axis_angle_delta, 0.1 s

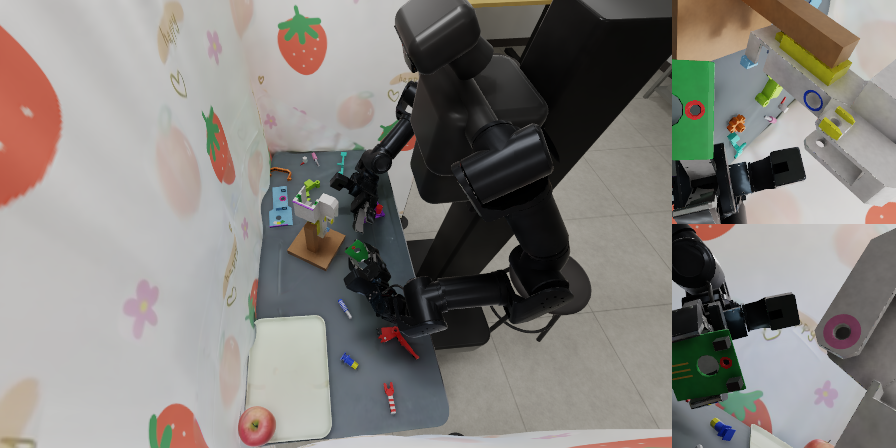R 180 34 135, 14 98 16, 54 6 -84, 48. L 205 123 123, 22 -95 -22, -72 -31 62, 56. Camera 323 575 956, -5 -56 -83, -100 10 0

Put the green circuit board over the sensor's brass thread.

right position: 0.0 0.0 0.0; gripper: 4.8
left position: 0.4 -0.6 0.9; rotation: -0.89 0.21 0.42 9.3; gripper: 1.4
